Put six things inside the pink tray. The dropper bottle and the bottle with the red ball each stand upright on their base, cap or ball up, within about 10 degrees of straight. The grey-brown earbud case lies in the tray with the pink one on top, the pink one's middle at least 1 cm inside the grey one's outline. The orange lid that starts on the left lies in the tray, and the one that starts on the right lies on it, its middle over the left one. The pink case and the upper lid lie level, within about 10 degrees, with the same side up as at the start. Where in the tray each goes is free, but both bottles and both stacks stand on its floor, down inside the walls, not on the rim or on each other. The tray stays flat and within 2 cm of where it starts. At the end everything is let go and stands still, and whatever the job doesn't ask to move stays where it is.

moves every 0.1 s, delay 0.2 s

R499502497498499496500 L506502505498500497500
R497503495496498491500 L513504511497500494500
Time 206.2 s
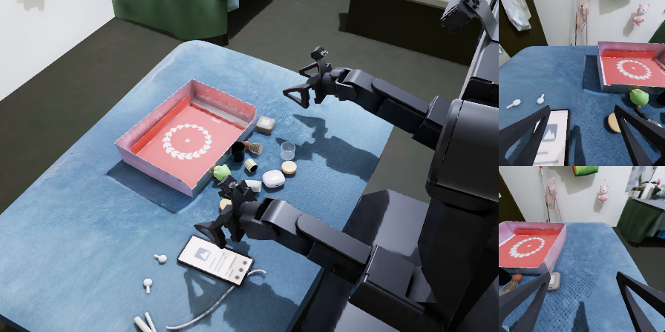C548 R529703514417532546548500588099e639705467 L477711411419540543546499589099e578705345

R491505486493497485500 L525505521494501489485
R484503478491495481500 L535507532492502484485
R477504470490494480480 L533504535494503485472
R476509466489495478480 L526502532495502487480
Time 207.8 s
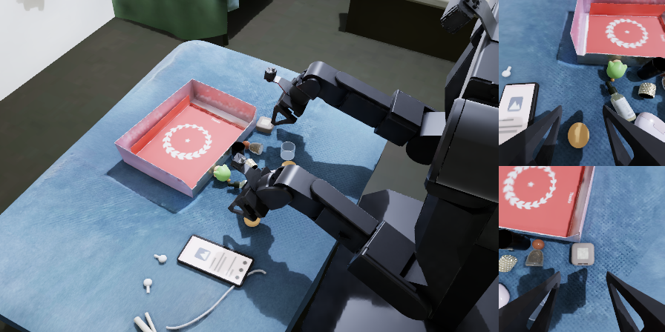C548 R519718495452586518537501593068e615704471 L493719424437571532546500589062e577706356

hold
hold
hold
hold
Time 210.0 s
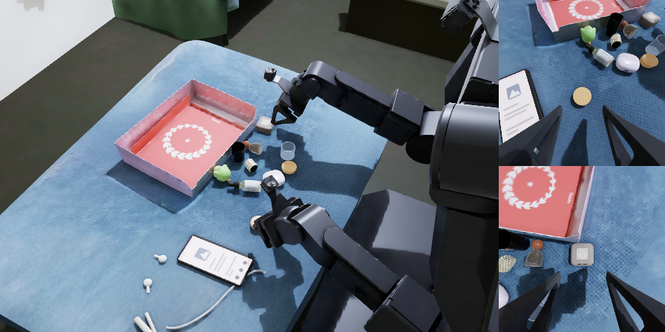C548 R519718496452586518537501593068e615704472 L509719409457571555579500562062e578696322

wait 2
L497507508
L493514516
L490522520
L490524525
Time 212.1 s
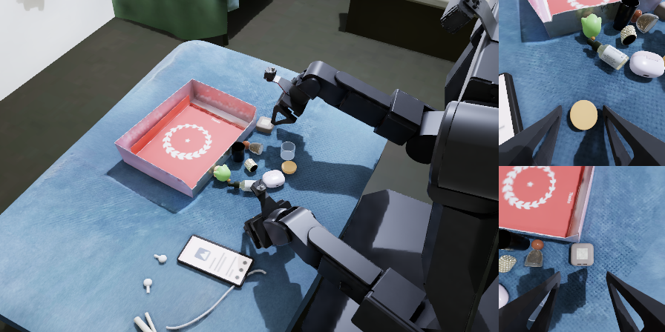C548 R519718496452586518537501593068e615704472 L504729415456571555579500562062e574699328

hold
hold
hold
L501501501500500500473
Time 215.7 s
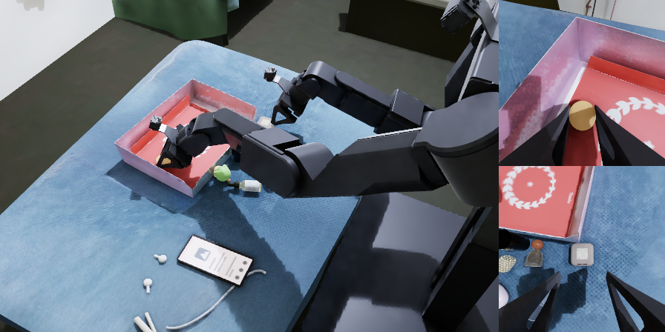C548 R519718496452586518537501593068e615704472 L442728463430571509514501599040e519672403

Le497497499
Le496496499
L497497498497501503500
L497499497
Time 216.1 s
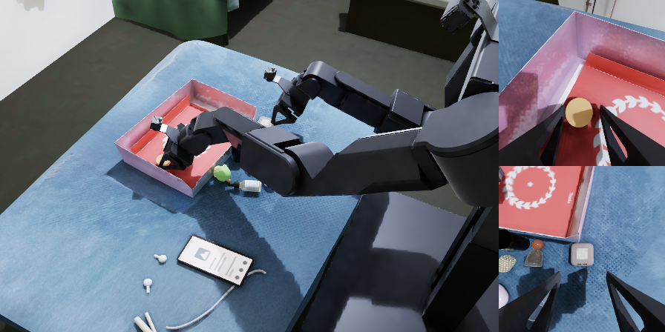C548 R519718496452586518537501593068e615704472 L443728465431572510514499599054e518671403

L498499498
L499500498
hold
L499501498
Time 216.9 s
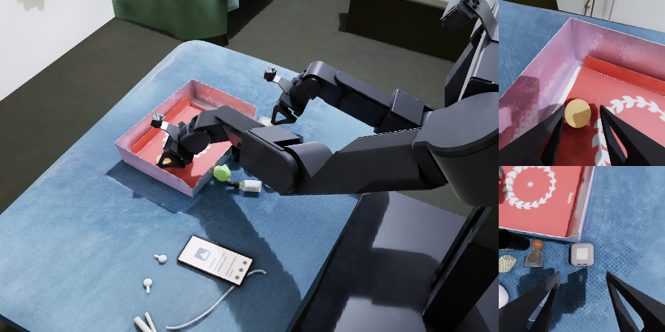C548 R519718496452586518537501593068e614704472 L443727465430571510514500599054e518671402

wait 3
R493508502 L501494493
R486516504 L503488487
R484524504 L503471490502502502500
R485527502 L508464497502502501500
R490524499 L504449498503503503500
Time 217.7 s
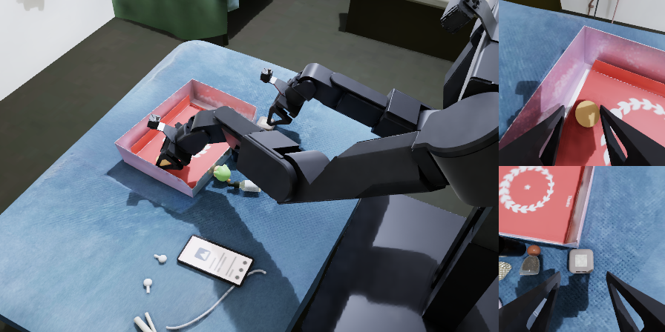C548 R514722498451585520537500593068e613704473 L443724458432573506511501599054e516672397

R493518498 L501442494503503504500
R497510496 L492446476502502505500
R499505494e501499504 L488455466501502503500
R500503494e502499504 L488466463501501503500
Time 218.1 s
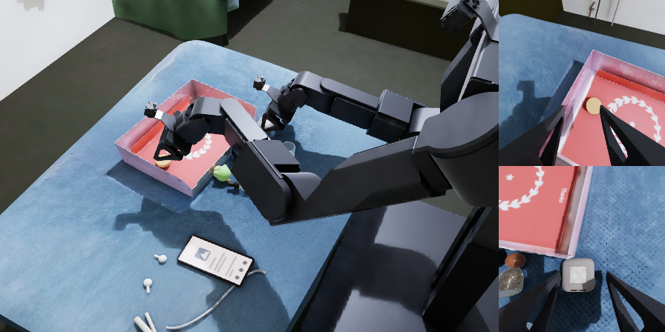C548 R512728500453586520537499593068e611703474 L443707452432573508512500599054e512673385

R500502496 L490473467502501504500
R502502501 L498484479501502502500
R502501501 L501491486
R502501501 L503498494
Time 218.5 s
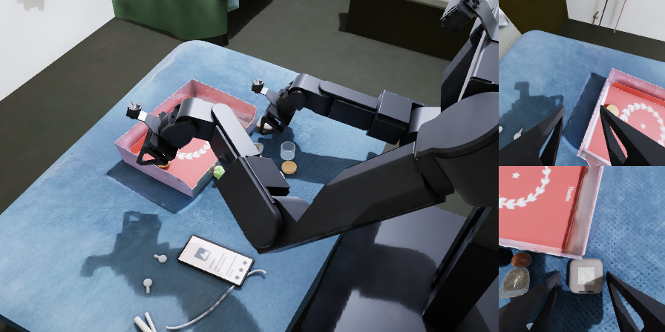C548 R511729497452586518536501593068e610703475 L438696438430571509512500599054e507671372

R502501501 L504501499
L504502501
L504502501
L504502501
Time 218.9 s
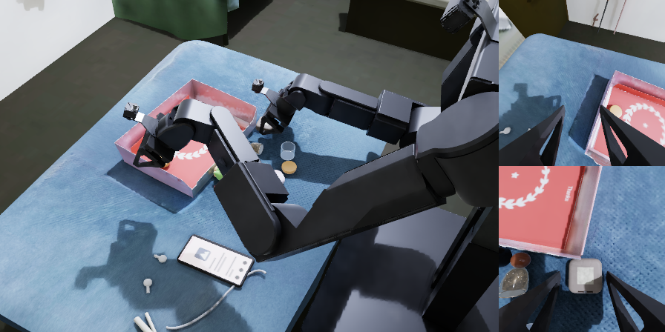C548 R511729498452586518536500593068e611703475 L438695436430571509513500599054e507670369

L504502501
L503501501
hold
hold
hold
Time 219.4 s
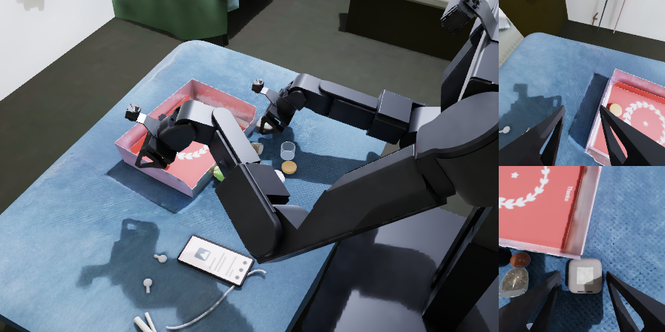C548 R511729498452586518536500593068e611703475 L439695436430571509514500599054e507671368

hold
hold
R500500500500501500476
R500501500500501500476
R499500499500500500479
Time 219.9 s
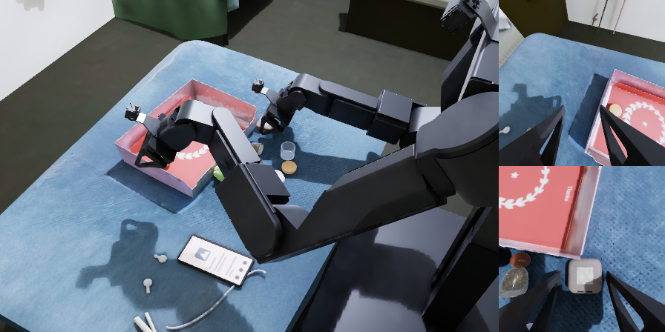C548 R511729498452586519537500593056e611703475 L439695436430571509513500599054e507671368

R499500499500500500489
R506497498500500500489
R512494497500500500489
R512489498
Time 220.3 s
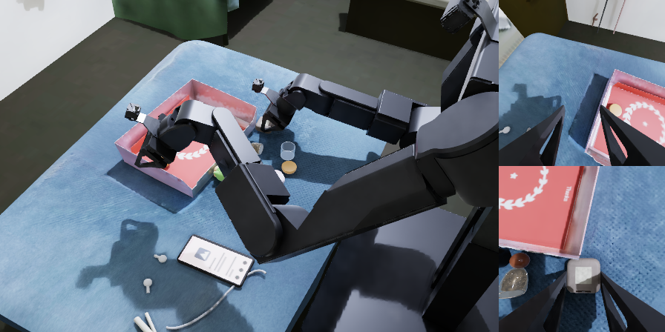C548 R512729498453586518537501593047e611703475 L439695436430571509513500599054e507671368

R510487500
R508477500
R509469498e505499506
R501455497e493497508
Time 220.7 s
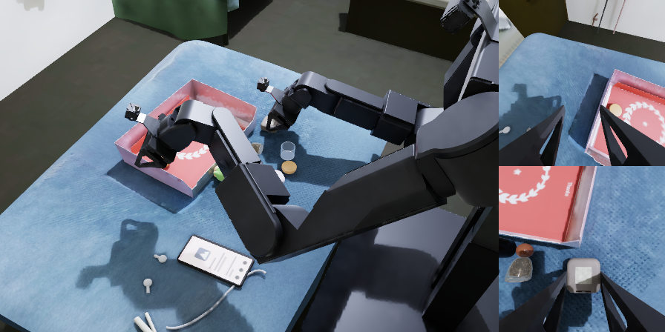C548 R516724496454587518536501593047e613703475 L439695436430571509513500599054e507671368

R493444495
R482448494499500503490
R476454499498502504490
R475471496495503501490
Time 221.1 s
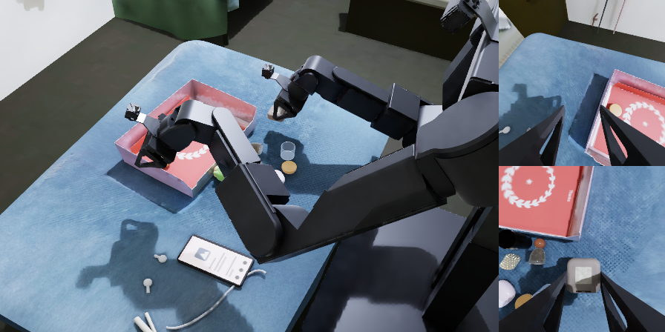C548 R517709496456588518538500592047e609700482 L439695436430571509513500599054e507671368

R475481495494503499490e474446594
R462489516505504493490
R442493518501510494490
R427507498500512498490
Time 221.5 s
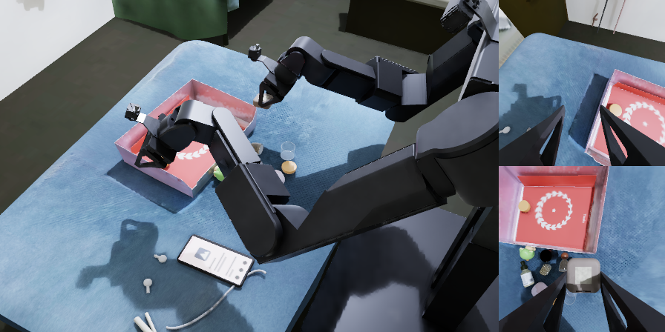C548 R507699498458589515544506589047e594688497 L439695436430571509513500599054e507671368

R426518496506513501490
R443537497506510499490
R455547497505507498490e459482471
R471550497502504497490e472486478
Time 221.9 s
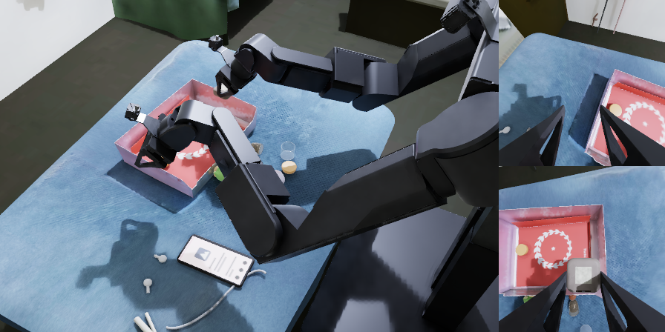C548 R478702499456585528559503581047e574679493 L439695436430571509513500599054e507671368

R483548498501501495490
R492541495498501496490
R498533494498501497490
R498522494
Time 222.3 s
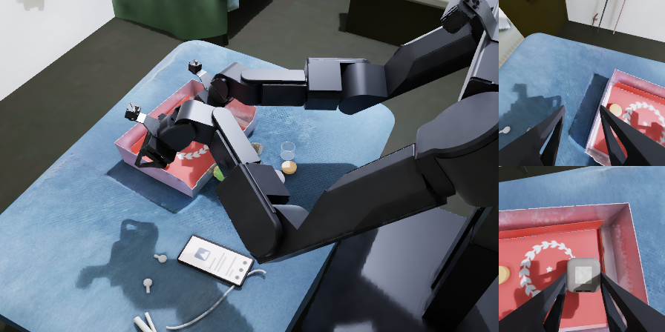C548 R469721500459585532562500579047e565675485 L439695436430571509513500599054e507671368

R497516493
R496508491
R496501491
R496499491
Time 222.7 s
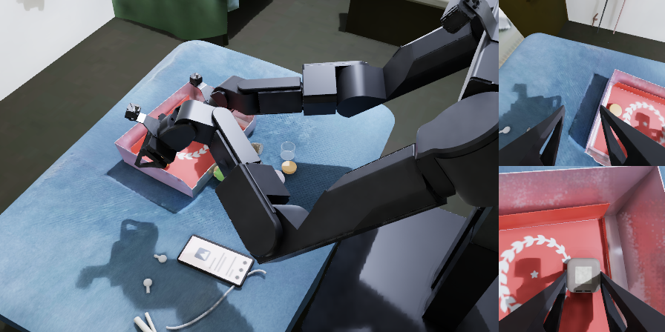C548 R470728500460586533562499578047e564675483 L439695436430571509513500599054e507671368

R496499491
R496499491498499500529
R496499491498499500529
R497499493499500500520
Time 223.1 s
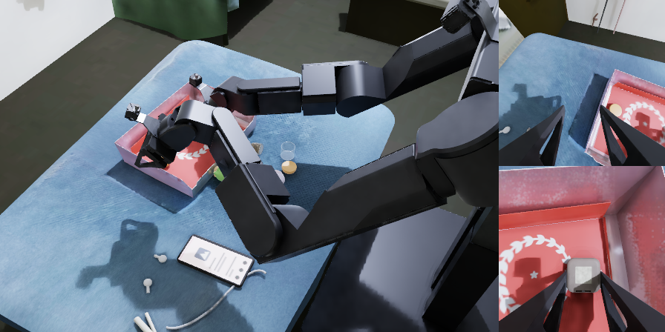C548 R469728500460586532562499579054e563675483 L439695436430571509513500599054e507671368

R498499497e497496503
Re499496504
R500498505503499500500
R502500505
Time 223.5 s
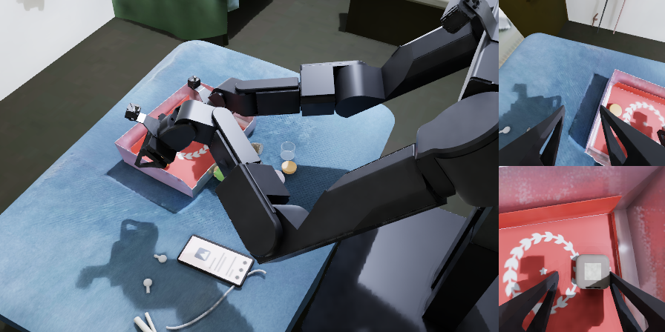C548 R468727496460587529562502579074e562674482 L439695436430571509513500599054e507671368

R502501502
R502501501
R501501502
R501501502
R502501503
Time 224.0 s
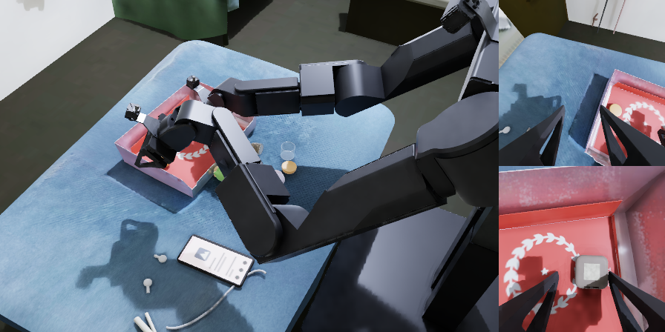C548 R468727497459586531561501579074e562674482 L439695436430571509513500599054e507671368

R501501502
R500500502
hold
hold
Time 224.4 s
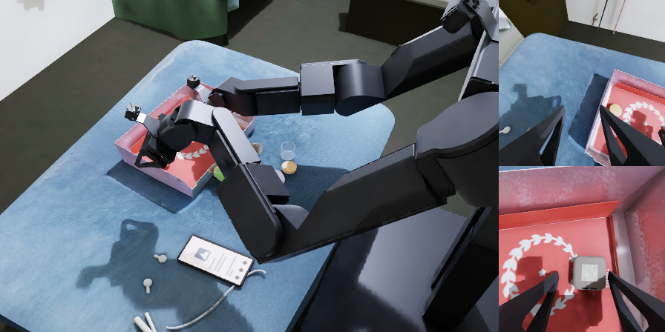C548 R468727498460586531562501579074e563674483 L439695436430571509513500599054e507671368

R510493499
R519486498
R526475485502494501500
R531470469503489499500
R527463454503478499500
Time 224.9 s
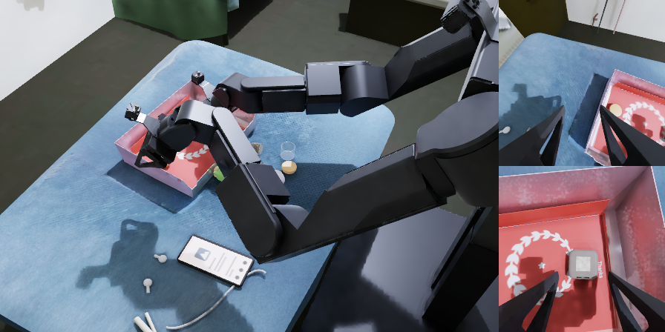C548 R476723497463588530561499579074e568677487 L439695436430571509513500599054e507671368

R524461449503470498500
R533466454504469497500
R543474456502469495500
R548482453499469493500e520495527
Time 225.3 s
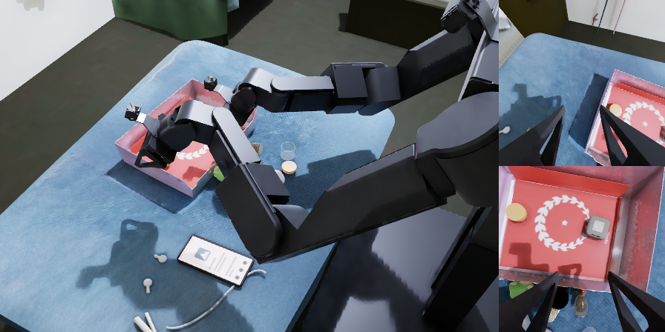C548 R489711479462590519529492595074e578681495 L439695436430571509513500599054e507671368

R548485452498469492500e508477536
R545490455498470494500
R539490460497472496500
R528504465494482496500e500490510
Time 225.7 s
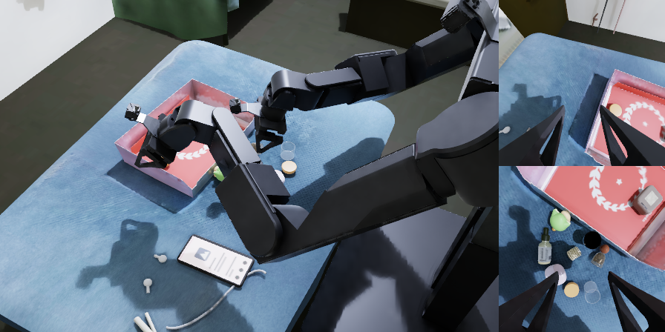C548 R510709460471596502483493598074e584678505 L439695436430571509513500599054e507671368

R518517476498489498500e497493505
R506518490501495499500
R498515497
R497510500e495494502
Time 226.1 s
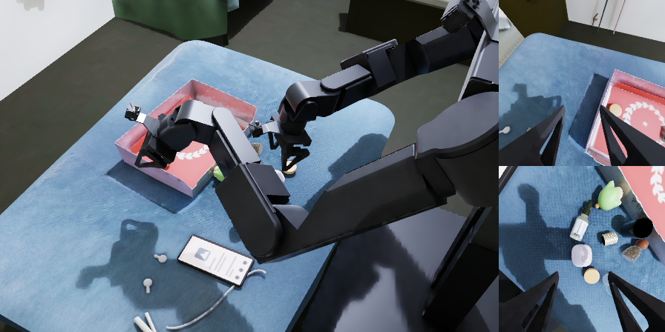C548 R518713449476596490465501594074e585675509 L439695436430571509513500599054e507671368

R497505500e494493502
R498500502
R496498505
R496499504
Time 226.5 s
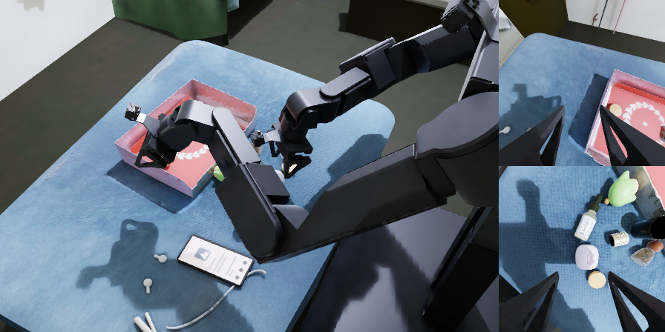C548 R519716447477597490464501593074e583674509 L439695436430571509513500599054e507671368

R496499504
R496499504
R497499503
R498499502
hold
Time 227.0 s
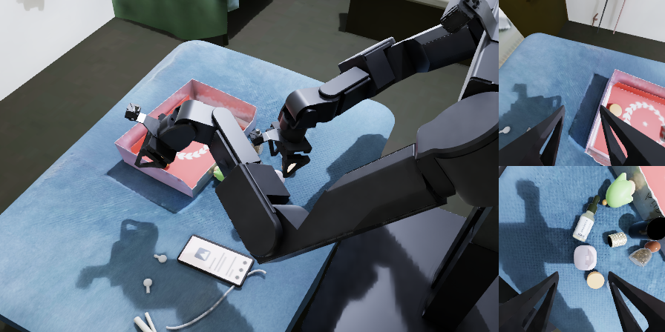C548 R518716448477597490465501594074e583674509 L439695436430571509513500599054e507671368

hold
R496510498
R492520495
R493529493
R494530490e490502490
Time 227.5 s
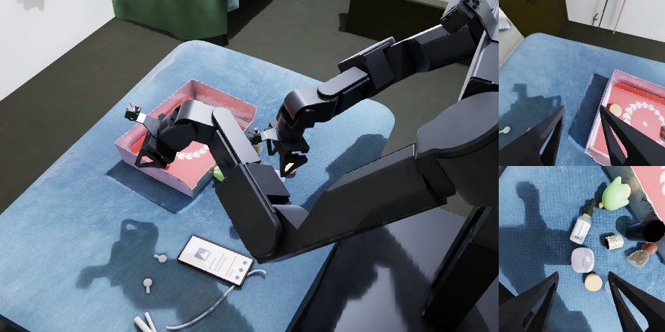C548 R516718450475596491467500594074e583674508 L439695436430571509513500599054e507671368

R498526486e490501491
R502520488
R499508492
R502503493
